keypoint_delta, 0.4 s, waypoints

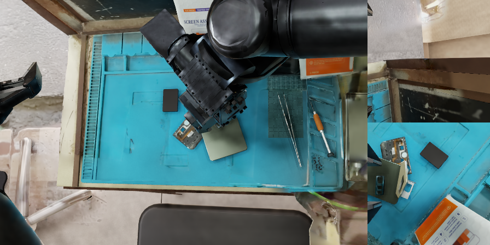R -100 677 148, -7 100 -1, 79 6 61, 50. L -423 577 229, 11 57 81, 99 1 -14, 107. Camera 726, -22 96 19, 97 23 0

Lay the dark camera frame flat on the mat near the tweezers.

R506532494491499505504500503
